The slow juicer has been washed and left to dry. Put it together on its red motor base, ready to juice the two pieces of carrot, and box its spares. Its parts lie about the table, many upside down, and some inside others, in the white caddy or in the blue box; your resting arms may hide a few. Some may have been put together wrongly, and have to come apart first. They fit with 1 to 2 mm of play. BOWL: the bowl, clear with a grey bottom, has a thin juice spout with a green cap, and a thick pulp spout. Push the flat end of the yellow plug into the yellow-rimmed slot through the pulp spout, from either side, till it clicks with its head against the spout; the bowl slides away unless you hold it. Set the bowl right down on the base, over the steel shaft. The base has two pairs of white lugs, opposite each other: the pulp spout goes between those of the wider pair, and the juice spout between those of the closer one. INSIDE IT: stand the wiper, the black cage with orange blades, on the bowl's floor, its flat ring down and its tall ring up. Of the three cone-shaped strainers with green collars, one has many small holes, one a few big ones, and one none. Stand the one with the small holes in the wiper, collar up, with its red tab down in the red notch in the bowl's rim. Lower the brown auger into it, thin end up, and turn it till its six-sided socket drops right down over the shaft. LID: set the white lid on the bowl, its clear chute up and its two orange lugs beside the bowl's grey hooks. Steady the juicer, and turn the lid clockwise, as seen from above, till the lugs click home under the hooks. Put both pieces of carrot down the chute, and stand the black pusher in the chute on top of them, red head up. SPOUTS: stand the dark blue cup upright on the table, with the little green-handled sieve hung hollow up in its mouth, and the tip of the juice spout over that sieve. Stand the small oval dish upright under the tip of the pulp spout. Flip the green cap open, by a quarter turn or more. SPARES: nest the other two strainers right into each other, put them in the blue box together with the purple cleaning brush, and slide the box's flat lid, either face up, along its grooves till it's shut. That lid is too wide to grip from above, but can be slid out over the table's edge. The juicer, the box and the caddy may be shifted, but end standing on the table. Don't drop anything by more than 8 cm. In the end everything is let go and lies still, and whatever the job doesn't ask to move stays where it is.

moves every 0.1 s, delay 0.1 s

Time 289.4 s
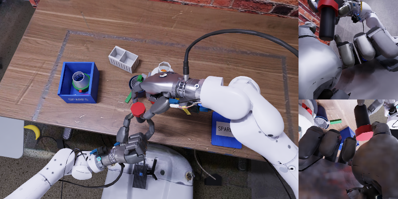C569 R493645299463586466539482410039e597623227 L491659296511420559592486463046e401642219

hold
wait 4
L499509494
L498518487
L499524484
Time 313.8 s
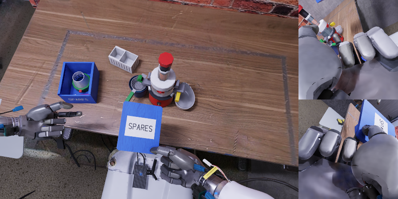C569 R499646271404487527511401493005e588631166 L442646299596471504529594484034e364594207

R477500524e504512538 L503498499505501509495
R473500527501498502498 L505497499506502510500
R480498518501497502498 L504497498504501507500
R482499520 L506497498504501507500
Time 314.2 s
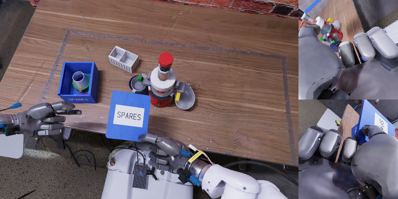C569 R491646280404485525513401492005e588636179 L444646299598483500517598491029e364593206

R481502527501499501498 L508499498505502509500e498491499
R479501528 L510497499505502510500e498490500
R485501520501499502498e499503527 L507499498504501507500
R488501516e503500522 L509499498504502507500
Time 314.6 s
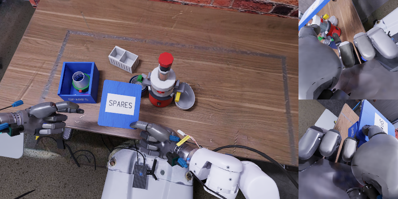C569 R484647290404483524515402491005e584640191 L447645298600496498504600498029e363590206

R491503515501498501498 L511501498504501508500
R491502514 L512499498505501508500
R493501512 L510500498504502506500
R494500509 L508499498503502505500
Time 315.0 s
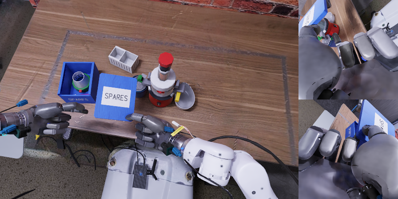C569 R482649295404483523515402491005e584641197 L450645298600506497494600503029e363590206

R496499505 L505500499
R498499502 L505500499501500502500
L506501499502500503500
L508501498502501504500
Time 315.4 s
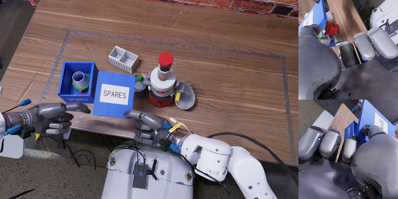C569 R480649297404483523516402491005e583641199 L452645298599511496489599506029e363589207

Re506497502 L508501498502501505500
Re506496502 L507501499502501504500
L505500499
L502500499
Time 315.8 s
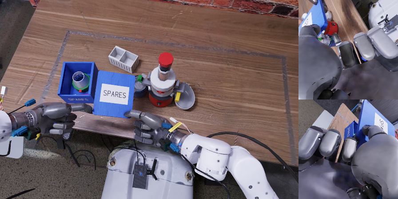C569 R480649297404483523516402491005e584640200 L455645298599516496484598509029e363588209

hold
hold
hold
hold
hold
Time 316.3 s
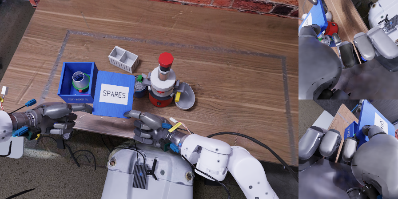C569 R480649297404482522516402491005e584640200 L455645298599516496484598509029e363588209

hold
L501499500502500501500
L501498501503500503500
L501497501503500503500
L502496501503501503500
L502496501504501503500
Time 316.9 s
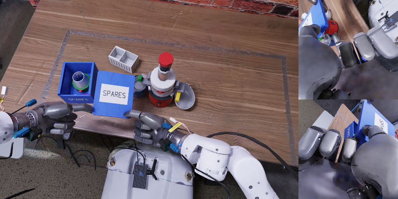C569 R480649297404482522516402491005e585640200 L456645298598520496481597512029e363587209

L502496501504501503500
L506498501503500502500
L510500501
L514502499
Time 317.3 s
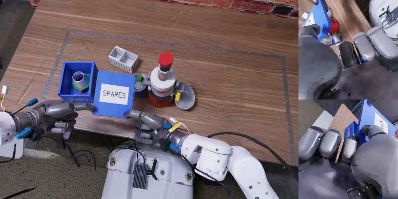C569 R480649297404482522516402491005e585640200 L457644299597523497478596516029e363587209

L514503498e501505509
L512503499e502507508
L508500500
L506500501
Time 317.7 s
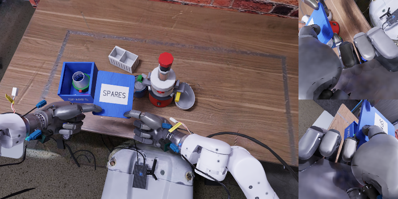C569 R480649297404482522516402491005e585640200 L462645298597523496477596516029e363588212

L507501501
L508501500
L508501499
L508501500e502507506
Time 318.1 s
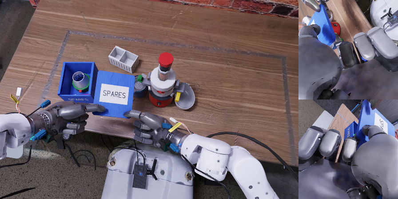C569 R480649297404482522516402491005e585640200 L464645298597523497478596516029e363588214

L505501500500501500472e501508504
L503499501501501500472
hold
hold
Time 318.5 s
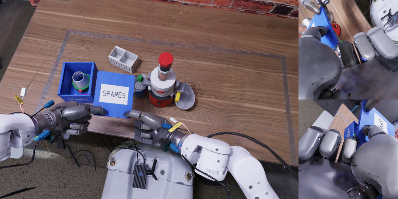C569 R480649297404482523516402491005e585640200 L466646298597523496478596516006e363589216

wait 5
R500500500501500500527
R500500500501500500527
R500500499500500500515
hold
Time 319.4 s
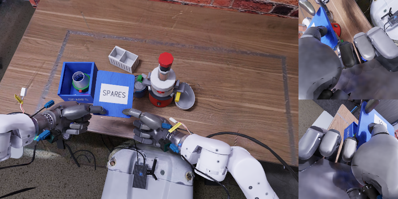C569 R480648297404482522516402490025e585640200 L466646298597524496477596517006e363589216

hold
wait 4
R511502498
R522504496
R528507494
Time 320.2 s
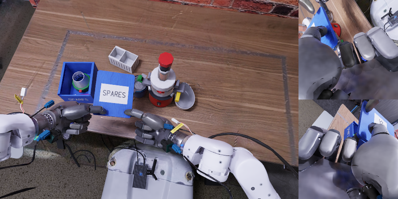C569 R483649296404482522516402490025e586639198 L466646298597524496477596517006e363590215

R528506494
R531504498 L490507496498499498498e502517485
R535502502 L480514493497499496498e504525472
R538503505500500500507 L474519492497498495498
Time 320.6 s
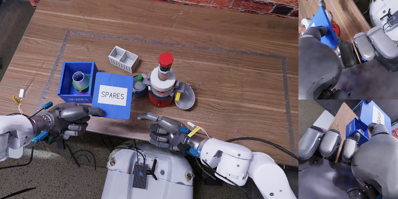C569 R496650295404482522517402490025e594633192 L463649296598521495480597515006e364593211

R539503506500500500507 L473520491497497495498
R540503506 L472522489496497496498
R527502505 L481515492497498497498
R527502504499501499513 L481515492497499497498
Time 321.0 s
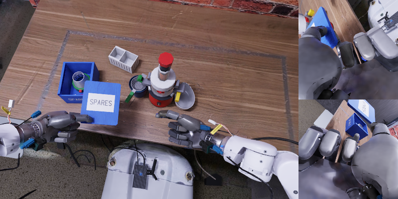C569 R509651297404482522516402490031e600627190 L453656293599516497485598512006e366599199

R532501503499501500513 L476518491497499497498
R539502506500501499506 L471523490496498498498
R528503504 L480517492497499498498
R528502505500501499512 L480516492498499498498
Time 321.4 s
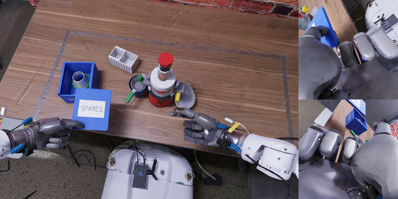C569 R520651297404482522516402490043e603623189 L445662291599512497488599509006e367600193

R532501504500500500512 L476519491498499497498
R539502506500501500506 L472524490496498497497
R528502504 L481518492497498498497
R527502503499501500511e509487500 L481517494497499498497
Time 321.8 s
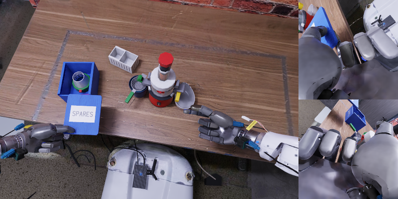C569 R532651299404482522516402489053e606619188 L436668288600508498492599506006e368599190

R532501503499500500511e510484502 L477519494497499497497
R540502506500501499506 L471524494497499497497e501503499
R527501504 L480517495497499498497e501504500
R527501504500501500512 L487512503498498498497
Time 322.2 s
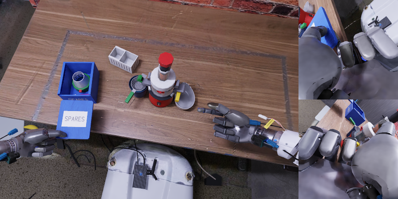C569 R544652300404482522516402490064e609614188 L427676286600504498496600503006e368599190

R532501503499500500512 L490509509499499497497
R539502506499501499506 L489510511498500497497
R527500505 L492507509
R526500505500500500513 L496503505
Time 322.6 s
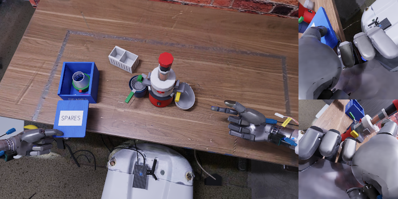C569 R556652301404482522516402490075e611610190 L423679288600500500500600500006e367600193

R531500504500500500513
R539501506500501499506
R526501504
R526501505500501500506
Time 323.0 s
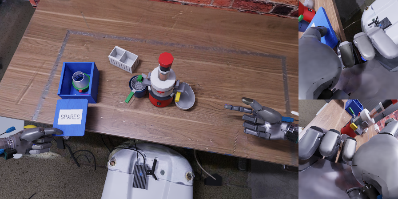C569 R568652303404482522516402490087e613606193 L422680289600500500500600500006e367600194

R529501504500500501506
R531502505
R524501504e500503509
R515500503e498506506
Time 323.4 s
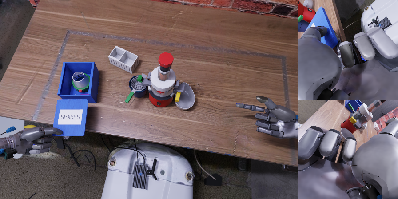C569 R579653304404482522516402490092e615603196 L422680289600500499500600500006e367600194

R511497504
R512497504
R512500502
R510500502
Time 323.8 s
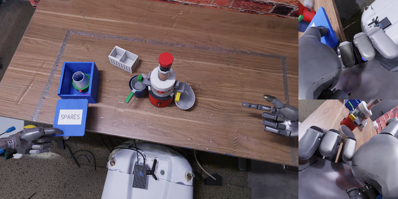C569 R584653305404482522516402490092e614604198 L422680289600500499500600500006e367600194

R508500502
R508500502e498505504
R508500501e498506504
R507498503
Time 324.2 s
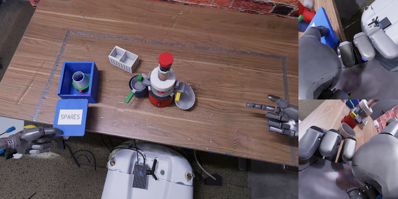C569 R587653305404483522516402491092e614604200 L422680289600500499500600500006e367600194

R505498503
R502499501
hold
hold
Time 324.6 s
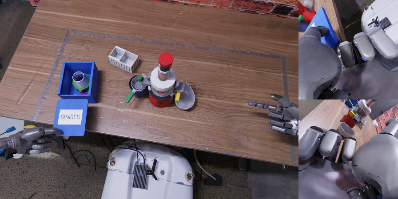C569 R589653305404482522516402490092e614605201 L422680289600500499500600500006e367600195

L500501505499500501497
L500502509
L500501511
L500501511
L500500510
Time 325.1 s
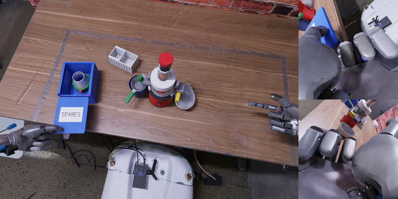C569 R589653305404482522516402490092e614605200 L422680292600501499499600499006e367601197

L500500509
L500502506
L500504503
L500503504
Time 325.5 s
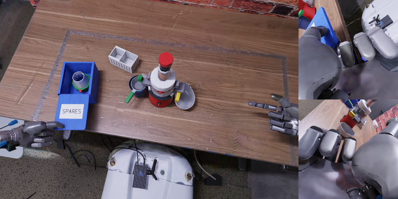C569 R589653305404482522516402490092e614605200 L423681295600501499499600499006e367602200

L499501507
L499500509
L500500508
L501499506
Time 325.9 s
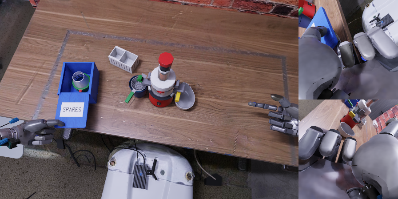C569 R589653305404482522516402490092e614605200 L422682297600501499499600499006e367602203

L500499506
L500500507
L500499508
L500499505
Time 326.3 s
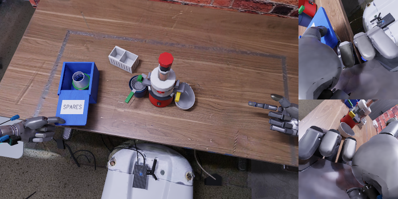C569 R589653305404482522516402490092e614605200 L422681300600501499499600499006e367603205

L500500503
hold
hold
hold
